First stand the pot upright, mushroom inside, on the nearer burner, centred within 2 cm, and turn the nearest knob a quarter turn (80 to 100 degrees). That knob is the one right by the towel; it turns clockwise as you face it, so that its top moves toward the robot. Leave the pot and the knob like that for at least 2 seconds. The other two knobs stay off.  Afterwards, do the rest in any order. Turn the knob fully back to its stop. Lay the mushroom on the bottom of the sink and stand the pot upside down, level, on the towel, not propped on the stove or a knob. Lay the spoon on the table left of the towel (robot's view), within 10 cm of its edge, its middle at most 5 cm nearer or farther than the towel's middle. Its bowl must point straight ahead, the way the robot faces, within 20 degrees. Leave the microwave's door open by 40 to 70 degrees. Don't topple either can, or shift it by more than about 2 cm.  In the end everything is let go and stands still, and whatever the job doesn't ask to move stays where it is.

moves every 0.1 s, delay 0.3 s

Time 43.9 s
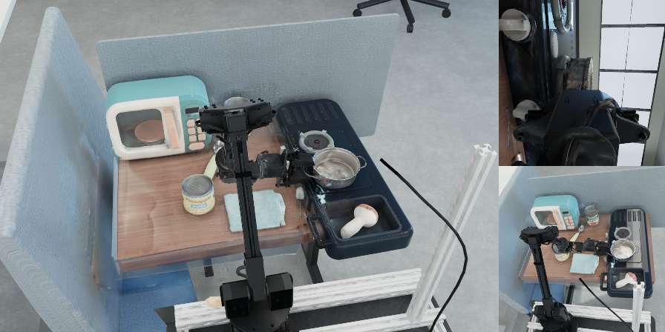C543 R532670432597512520488599497030

hold
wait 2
R500500500500500500470
R500500500500500500470
R500500500500500500485
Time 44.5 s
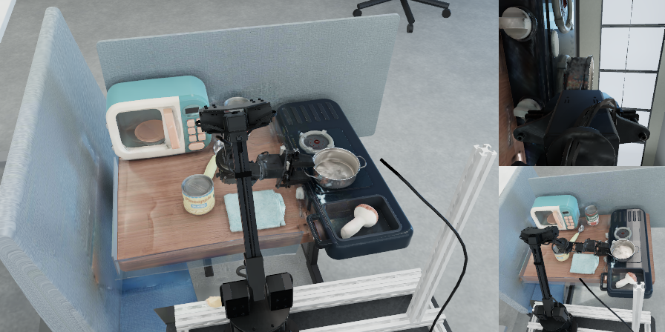C543 R532671432597513520488599496030

hold
hold
hold
hold
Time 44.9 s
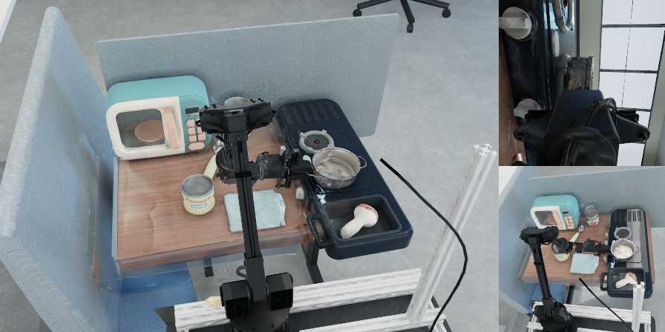C543 R532671432597513520488599496003

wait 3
R495487498499500499498
R489475497497500499498
R479475495493499500498
R471476494491497500498
R464482493488496499498
R461485493487496499498
